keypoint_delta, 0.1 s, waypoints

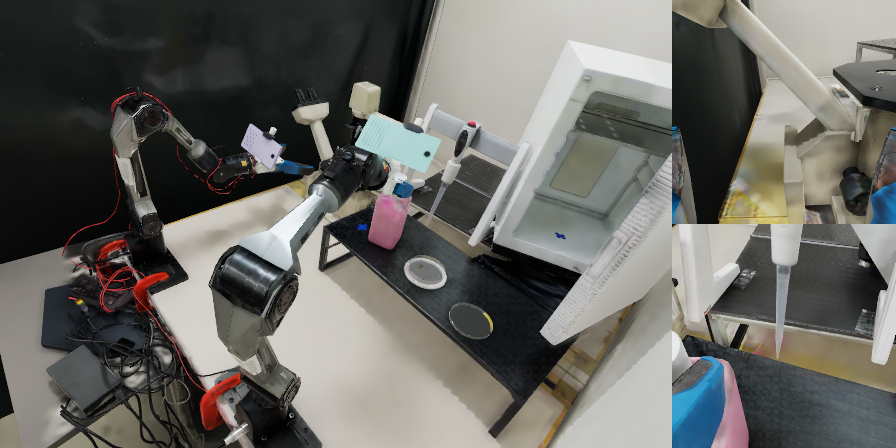R 200 450 768, 49 44 76, 84 0 -54, 42. L -51 614 1151, 72 11 69, 68 9 -73, 139. Camera 855, 7 60 79, 99 -12 0

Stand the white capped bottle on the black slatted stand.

R492477481469506514523506482 L500500500500499500500499500
